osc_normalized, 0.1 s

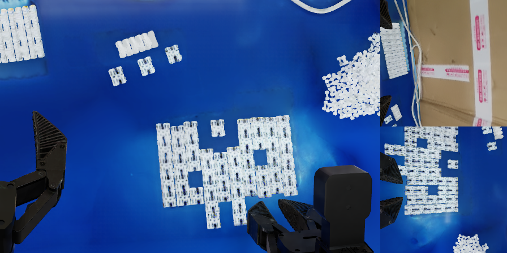R 128 -97 31, 42 -2 -91, -5 -100 0, 23. L 274 226 200, 81 -13 -58, -16 -99 -1, 95. Camera 158 180 847, 10 -22 -97, -14 -97 21

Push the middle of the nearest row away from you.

[-0.042, 0.066, 0.003, 0.000, 0.000, 0.000, 0.53, 0.000, 0.000, 0.000, 0.000, 0.000, 0.000, -1.00]
